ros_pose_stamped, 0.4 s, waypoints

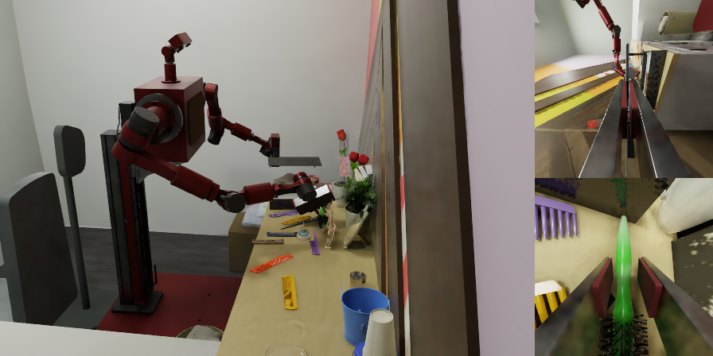R 592 108 24, 30 61 -73, 89 8 44, 25. L 362 502 138, 14 -99 -1, -1 1 -100, 2. Camera 564 -1837 882, -10 93 -34, 99 10 0
right_pose: {position: {x: 0.5921, y: 0.1082, z: 0.0239}, orientation: {x: -0.575, y: -0.731, z: -0.359, w: 0.074}}
right_gripper: {position: 0.0249}
left_pose: {position: {x: 0.3624, y: 0.5024, z: 0.1381}, orientation: {x: -0.051, y: 0.709, z: -0.702, w: 0.047}}
left_gripper: {position: 0.0021}

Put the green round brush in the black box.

right_pose: {position: {x: 0.5923, y: 0.1081, z: 0.0183}, orientation: {x: -0.576, y: -0.731, z: -0.359, w: 0.074}}
right_gripper: {position: 0.0000}
left_pose: {position: {x: 0.3625, y: 0.5024, z: 0.1381}, orientation: {x: -0.051, y: 0.709, z: -0.702, w: 0.047}}
left_gripper: {position: 0.0000}
